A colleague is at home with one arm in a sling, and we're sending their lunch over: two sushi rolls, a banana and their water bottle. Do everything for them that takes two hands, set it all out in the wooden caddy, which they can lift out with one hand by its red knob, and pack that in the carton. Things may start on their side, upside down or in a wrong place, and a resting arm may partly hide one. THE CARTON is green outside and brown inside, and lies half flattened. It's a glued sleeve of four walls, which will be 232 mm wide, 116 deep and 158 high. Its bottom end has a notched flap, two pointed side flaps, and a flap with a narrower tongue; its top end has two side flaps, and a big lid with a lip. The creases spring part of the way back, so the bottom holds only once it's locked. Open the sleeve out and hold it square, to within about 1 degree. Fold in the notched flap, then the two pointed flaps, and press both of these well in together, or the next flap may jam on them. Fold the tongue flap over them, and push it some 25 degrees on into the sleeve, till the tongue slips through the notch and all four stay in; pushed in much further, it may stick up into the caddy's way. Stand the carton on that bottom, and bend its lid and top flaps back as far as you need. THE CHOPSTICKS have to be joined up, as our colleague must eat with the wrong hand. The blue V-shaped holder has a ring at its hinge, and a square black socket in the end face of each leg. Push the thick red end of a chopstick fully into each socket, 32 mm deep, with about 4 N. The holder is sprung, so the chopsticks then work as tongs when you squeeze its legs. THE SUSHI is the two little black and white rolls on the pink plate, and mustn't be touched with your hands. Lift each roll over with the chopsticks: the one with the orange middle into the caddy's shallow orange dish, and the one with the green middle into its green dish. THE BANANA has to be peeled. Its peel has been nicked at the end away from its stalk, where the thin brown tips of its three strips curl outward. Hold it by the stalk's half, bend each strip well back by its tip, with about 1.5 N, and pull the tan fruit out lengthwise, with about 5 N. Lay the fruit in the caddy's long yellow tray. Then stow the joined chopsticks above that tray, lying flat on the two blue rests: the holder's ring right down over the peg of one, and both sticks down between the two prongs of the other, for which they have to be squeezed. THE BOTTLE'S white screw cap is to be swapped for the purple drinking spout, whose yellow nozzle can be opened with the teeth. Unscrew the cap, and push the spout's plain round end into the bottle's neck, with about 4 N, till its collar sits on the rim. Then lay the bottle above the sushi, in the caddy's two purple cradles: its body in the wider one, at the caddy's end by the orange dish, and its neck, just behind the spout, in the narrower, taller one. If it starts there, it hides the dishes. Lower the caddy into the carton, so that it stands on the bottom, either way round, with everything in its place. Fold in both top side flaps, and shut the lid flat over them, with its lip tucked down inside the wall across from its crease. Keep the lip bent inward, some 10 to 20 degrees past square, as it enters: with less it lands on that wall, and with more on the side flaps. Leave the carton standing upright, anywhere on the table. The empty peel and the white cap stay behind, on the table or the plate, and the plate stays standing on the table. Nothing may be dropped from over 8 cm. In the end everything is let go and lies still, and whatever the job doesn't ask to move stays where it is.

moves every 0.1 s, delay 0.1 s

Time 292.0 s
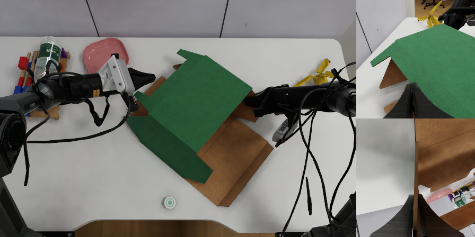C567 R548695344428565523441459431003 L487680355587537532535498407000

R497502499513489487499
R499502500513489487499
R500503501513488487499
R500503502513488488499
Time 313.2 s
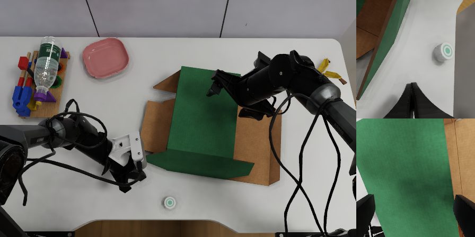C567 R533674334468594514585535461092 L480706296556578471523452415000

R499512500
R498524500
R496532501
R495536503
R491529505
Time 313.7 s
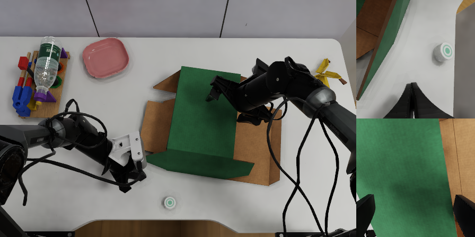C567 R533682333467594513584535460092 L480706296556578471523452415000

R488520506
R492518497498498498500
R497521488495497497500
R501524483493496496500
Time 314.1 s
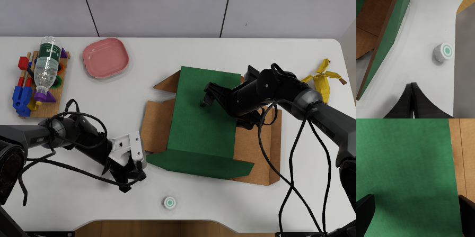C567 R530687333468594512585534460092 L480706296556578471523452415000

R503526481492496496500
R503528478491495496500
R504529475490495495500
R505530472490495494500
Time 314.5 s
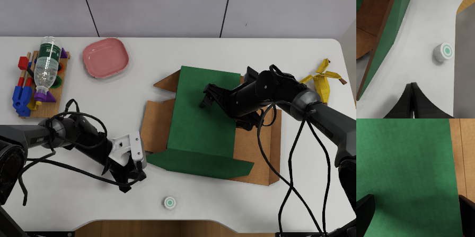C567 R530687333467594513585535461092 L480706296556578471523452415000

R505531470489495494500
R505532468489495494500
R505531466488495494500
R505531463488495494500
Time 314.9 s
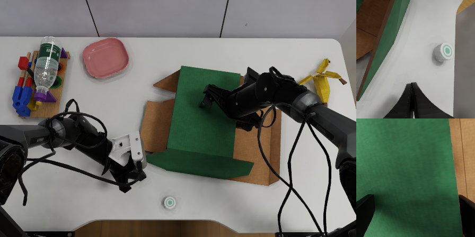C567 R530687333467593515585536461092 L480706296556578471523452415000

R505531460487495494500
R505531459487495493500
R506531461487494493500
R506530463487494493500
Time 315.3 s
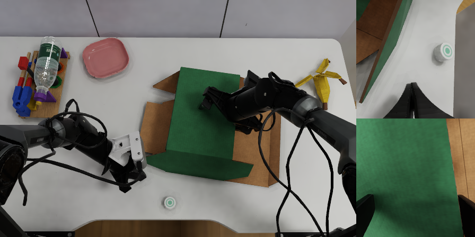C567 R530688331467593516584537459092 L480706296556578471523452415000

R507530465487493493500
R508530465486492493500
R508530466486492493500
R508530466487492493500
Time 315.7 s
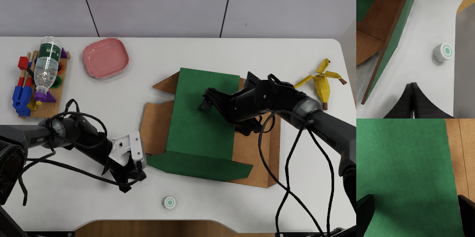C567 R529688331467593517583537458092 L480706296556578471523452415000

R508530466487492493500
R508530466486492493500
R508530466487492493500 L502501500504495505500
R508530466487492493500 L504502500508490510500
R508530466486492493500 L503501501511485513500
R508530466486492493500 L502499501513483513500
R508530466487492493500 L501495502514481511500
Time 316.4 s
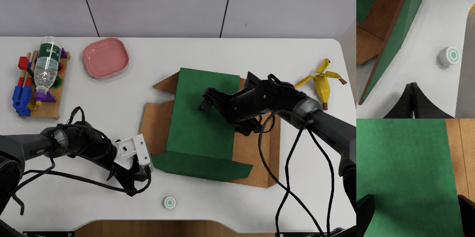C567 R529688331467593517583537458092 L482707295551584482534461414000

R508530466487492493500 L500493502515480509500
R508530466486492493500 L501489501515478505500
R508530466486492493500 L501486499516478502500
R508530466487492493500 L505485499516478499500
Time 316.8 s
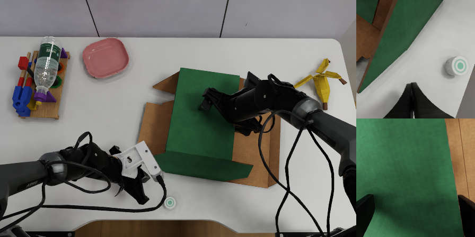C567 R529688331467593517583537458092 L484704294544590508556480420000

R508530466487492493500 L508486500516478497500
R508530466486492493500 L518492505518480495500
R508530466486492493500 L526497508519480493500
R508530466487492493500 L534503510519483491500
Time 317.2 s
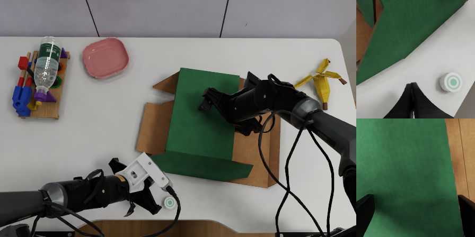C567 R529688331467593517583537458092 L489703293542585531572490431000

R508530466487492493500 L538509510520489492500
R508530466486492493500 L536506510518493492500
R508530466486492493500 L538506510517497490500
R508530466487492493500 L538508509516499489500
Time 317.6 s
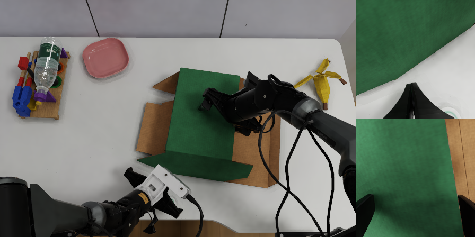C567 R529688331467593517583537458092 L498708295541578548578497438000

R508530466487492493500 L530506511513500491500
R508530466486492493500 L522502513509501493500
R508530466486492493500 L513496510506501494500
R508530466487492493500 L509494506504501495500
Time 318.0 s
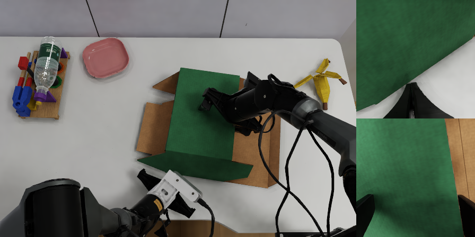C567 R529688331467593517583537458092 L506713298545570555578499438000

R505527466487491494500 L507492505504501496500
R501523466486491495500 L506492504503501497500
R498520466486490495500 L506492504503501497500
R496516467487490496500 L505492504504501497500
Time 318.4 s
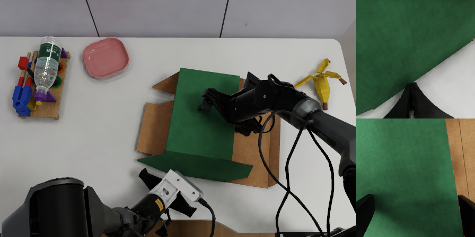C567 R529688330467593516583537458092 L506713298545570555578499438000

R497518464487490496500 L505492504504501497500
R498519464488491496500 L505492504503501497500
R499519464489492495500 L505492504503501497500
R500519464489492495500 L505492504504501497500
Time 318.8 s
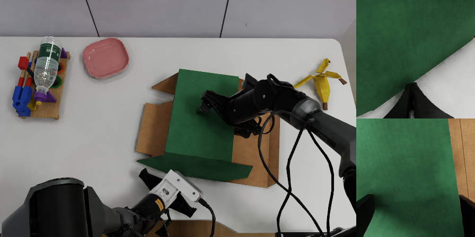C567 R528687328467593512584535460092 L506713298545570555578499437000

R502519465490493495500 L505492504504500497500
R503519465490493495500 L505492505504500497500
R503520466490494495500 L505492505504500497500
R503521468491494495500 L505492505504500497500
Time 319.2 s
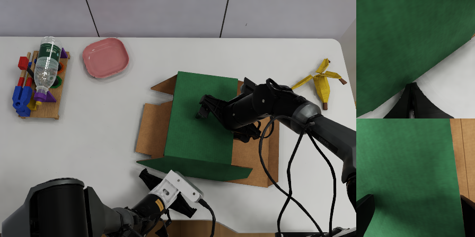C567 R527687325466594511585535460092 L506713298545570555578499437000

R504521469491495495500 L505492505504500497500
R504522469491495494500 L505492505504500497500
R506523474491495494500 L505492505504500497500
R507525478491496494500 L505491506504500497500
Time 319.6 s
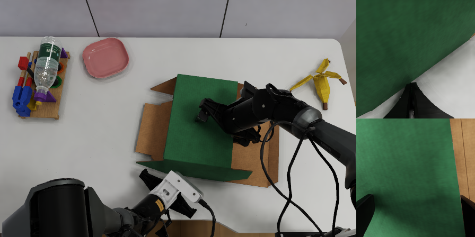C567 R527687323466593512584535460092 L506713297546570555578499437000

R507525479491495494500 L504492506503500497500
R508526481492496494500 L504492505503500497500
R509528484492497494500 L504492505503500497500
R509527483492496494500 L504492506503500497500
R509527481491496494500 L504492505503500497500
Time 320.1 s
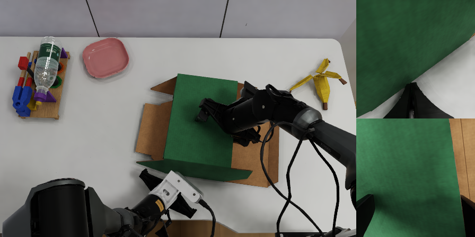C567 R527687323466593513584536459092 L506713297546570555578499437000

R509527480491496494500 L504492505503500497500
R509527479490496494500 L503492505503500497500
R509526479490496494500 L503493505503500497500
R509526479490496494500 L503493505503500497500
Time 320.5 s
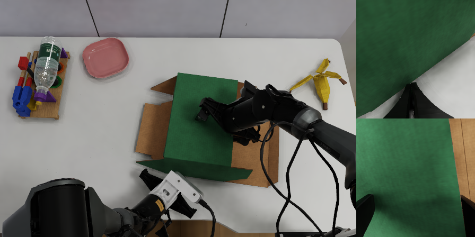C567 R527687324466593514584536459092 L506713298546570555578499437000

R509526479490496494500 L503493505503500497500
R509527478490496494500 L503493505503500497500
R508527478490496494500 L503493505503500497500
R508526479490496494500 L503493505503499497500
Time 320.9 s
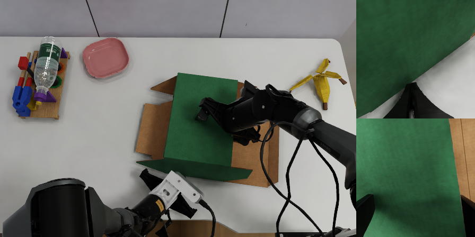C567 R527687324466593514584536459092 L507713297546569555577499437000

R509526478490496494500 L502493505502499497500
R509526478490496494500 L502493505502499498500
R508526478490496494500 L503493505503500498500
R508526478490496494500 L502493505503500498500
R509526478490496494500 L503493505502500497500
R509526478490496494500 L503493505502499497500
R509527478490496494500 L502493505502499498500
R509526478490496494500 L502493505503499498500
R508526478490496494500 L503493505503500498500
R509527478490496494500 L503493505502500497500
R508526478490496494500 L503493505502499497500
R508526478490495494500 L502493505502499497500
R509526478490496494500 L502493505502499497500
R509526478490496494500 L503493505502499497500
R508526478490496494500 L502493505502499497500
R508526478490495494500 L502493505502499497500
R509527475489495494500 L502493505502499497500
R509528471489495494500 L502493505502499497500
R509529468489494494500 L502493505502499497500
R509530465489494494500 L502493505502499498500
R510530463488493494500 L502494505503500498500
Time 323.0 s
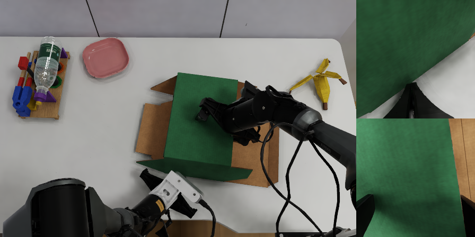C567 R527687324466593516583537460092 L507713297546569555577498437000

R510530460488492493500 L502494504
R510531458487492493500 L502494505
R510532457487492493500 L501494505
R511532459486492493500 L501494505
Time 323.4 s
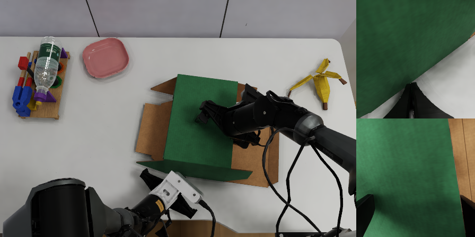C567 R527687322465592517583539460092 L507713297547569555577499436000

R513534463486492492500 L501494505
R514536466486492491500 L502494505
R515537467486493491500 L502494505
R515536467486493491500 L501494505
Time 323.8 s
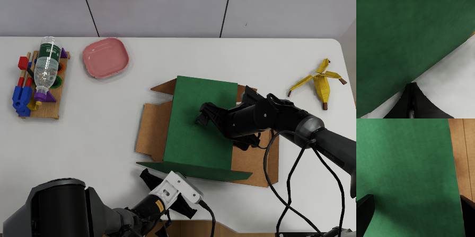C567 R527687321464592517583539461092 L507713297547569555577499436000

R515535467487493491500 L502494505
R514534467487493492500 L502494505
R514535467487493492500 L501494505
R515535467486493491500 L502494505
R515535467486493491500 L502494505
R515534467486493491500 L501494505
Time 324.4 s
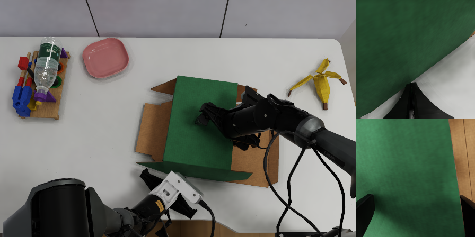C567 R527687321464592518583540461092 L507713297547569555577499436000

R514534467486493491500 L501494505
R514534467486493491500 L502494505
R514533467486493491500 L501494505
R514533467486493492500 L502494505
R514533467486493492500 L502494505
R514533467487493491500 L501494505
R514533467486493491500 L502494505
R514534467486494491500 L501494505
R514534467486494491500 L501494505
R514533467486494491500 L502494505
R514533467486494491500 L501494505
R514534467486494491500 L502494505
R514534467486493491500 L502494505
R514534467486493491500 L501494505
R514533467486493491500 L502494505
R514533467486493492500 L501494505
R514533467486493492500 L501494505
R515533467487493491500 L502494505
R514533467487493491500 L500486497
R514534467486493491500 L498477488501499498500
R514534467486493491500 L492456489497505499500
R514534467486493491500 L483444490491511501500
R514533467486493491500 L475450489485518504500
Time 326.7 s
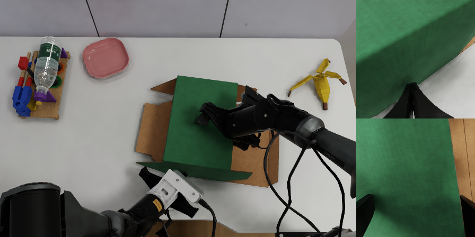C567 R527687321464592518583540461092 L507701297551565556576496436000

R514533467486493492500 L471459488482521506500
R514533467486493492500 L471473486481523506500
R514533466486493491500 L475479484480525504500
R514534466486493491500 L478491483480525502500
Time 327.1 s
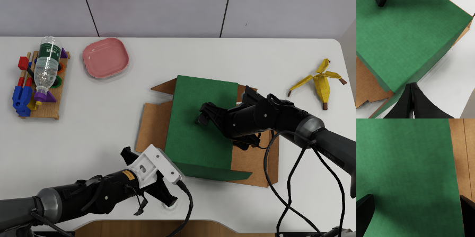C567 R527687322464592518583540461092 L497686299557574535565486426000

R514534466486493491500 L477500483481527503500
R514534466486493491500 L478513482482528502500
R514534466486493491500 L480522482480527500500
R514534466486493491500 L482532482481524499500
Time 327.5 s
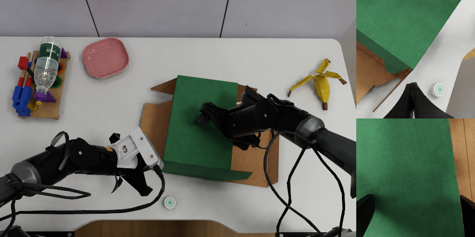C567 R527687322464592518583540461092 L487688299558581505546472416000

R514534466486493491500 L485535482482522498500
R514534466486493491500 L489534484484519497500
R514534466486493491500 L494533491487516496500
R514534466486493491500 L497533498489513496500
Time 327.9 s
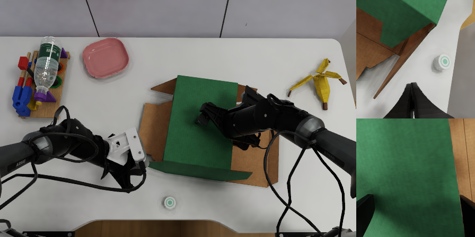C567 R527687322464592518583540461092 L480701298556581483532460414000

R514534466486494491500 L502521497491510496500
R514534466486493491500 L507508504493507496500
R514534466486493491500 L511497510495505495500
R514534466486493491500 L514494514495504496500
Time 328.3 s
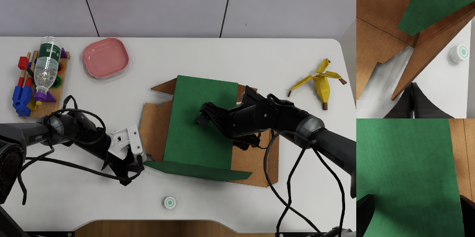C567 R527687322464592518583540461092 L479707303555580478527457414000

R514534466486493491500 L514494515495504496500
R514534466486493491500 L519495514494504497500
R514534466486493491500 L522495512494504497500
R514534466486493491500 L528495507495503497500
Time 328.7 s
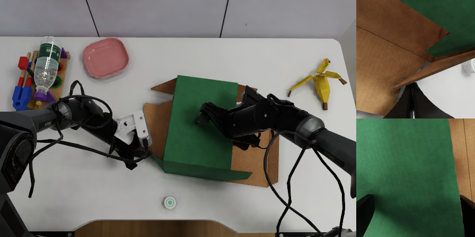C567 R527687322464592518583540461093 L483707313556580478527457414000

R514534466486493491500 L533495502495504497500
R514534466486493491500 L537496494495505497500
R514534466486493491500 L539496490495504497500
R514534466486493491500 L529496487495504497500
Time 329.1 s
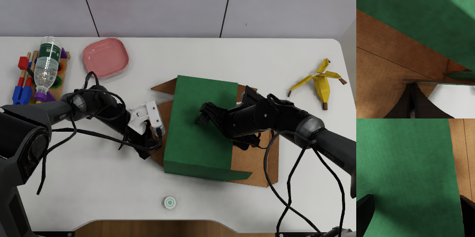C567 R527687322464592518583540461093 L491707317556580478527457414000

R514534466486493491500 L519496487495503498500
R514534466486493491500 L498496489495503498500
R514534466486493491500 L481496491495503497500
R514534466486493491500 L475496491496504497500
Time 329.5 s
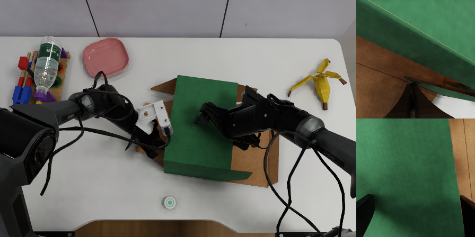C567 R527687322464592518583540461093 L492707318556580478528456414000

R514534466486493491500 L470489494494501497500
R514534466486493491500 L471480496492499497500
R514534466486493491500 L481479494492500497500
R514534466486493491500 L493474500489495496500
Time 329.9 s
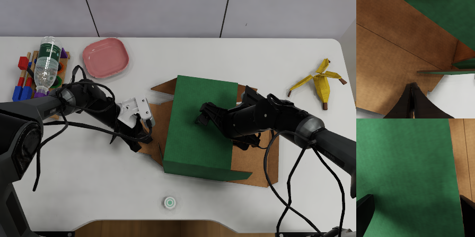C567 R527687322464592518583540461093 L481705322558579479532454417000

R514534466486493491500 L502469509487490495500
R514534466486493491500 L506471510488490495500
R514534466486493491500 L506477505489493495500
R514534466486493491500 L506483499491496496500
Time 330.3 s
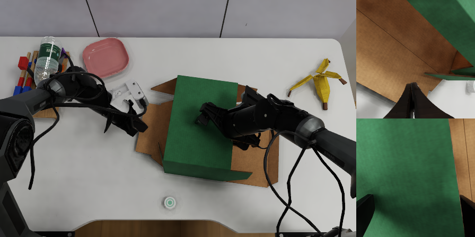C567 R527687322464592518583540461093 L481699328562576481542448426000

R514534466486493491500 L506487496492498496500
R514534466486493491500 L507489495492499496500
R514534466486493491500 L507489495493499496500
R514534466486493491500 L507490495493500496500
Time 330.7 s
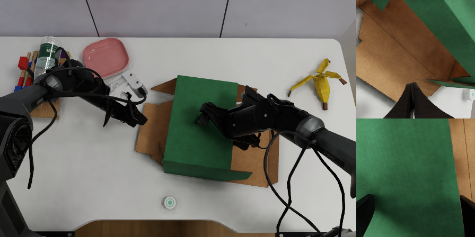C567 R527687322464592518583540461093 L481696333564575483547445431000

R514534466486493491500 L507491494492500496500
R514534466486493491500 L507493491493501496500
R514534466486493491500 L507495489494502496500
R514534466486493491500 L507496487494503496500
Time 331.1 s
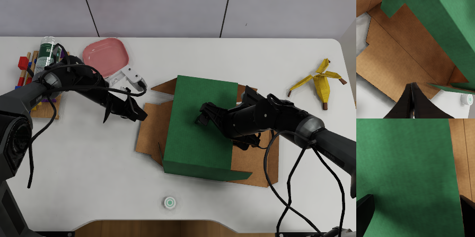C567 R527687322464592518583540461093 L481695334564575484549444433000

R514534466486493491500 L507496487495504496500
R514534466486493491500 L507496487495504496500
R514534466486493491500 L507496487495504496500
R514535466486493491500 L507496487495504496500
R514535466486493491500 L507496487495504496500
R514534466486493491500 L507496486495504496500
R514534466486493491500 L506496489496504497500
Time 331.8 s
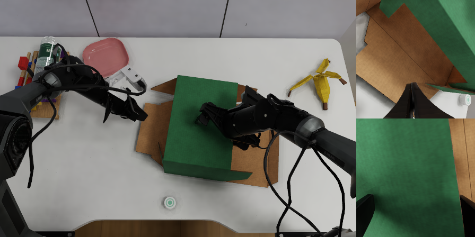C567 R527687322464592518583540461093 L481694333566573482548441434000

R514534466486493491500 L504498492497503498500
R514534466486493491500 L503499494498502499500
R514534466486493491500 L502499495
R514534466486493491500 L502498495
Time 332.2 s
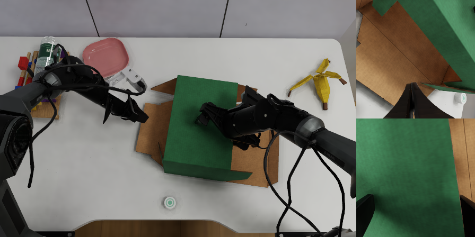C567 R527687322464592518583540461093 L482694333566573481547440435000

R514534466486493491500 L502498495
R514534466486493491500 L502498495
R514534466486493491500 L502498495
R514534466486493491500 L502498495
R514534466486493491500 L502499496
R514535466486493491500 L502499497
R514534466486493491500 L502499498
R514534466486493491500 L502500498
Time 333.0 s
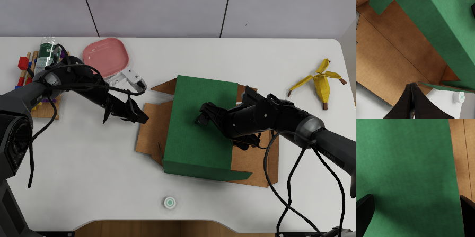C567 R527687322464592518583540461093 L482694332566572480546439435000

R514534466486493491500 L502500499
R514534466486493491500 L502499499
R514534466486493491500 L501499499
R514534466486493491500 L502496513496494499500
R514535466486493491500 L503492528492487498500
R514534466486493491500 L502493526493487498500
R514534466486493491500 L502496530492485498500
R514534466486493491500 L502498535491484498500
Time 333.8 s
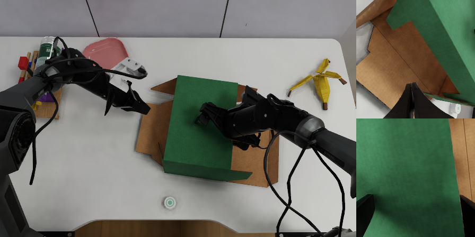C567 R527687322464592518583540461093 L483692340570570483552435445000

R514534466486493491500 L502499529492487498500
R514534466486493491500 L502501531491485498500
R514534466486493491500 L503503535490483498500
R514534466486493491500 L503502528492487498500
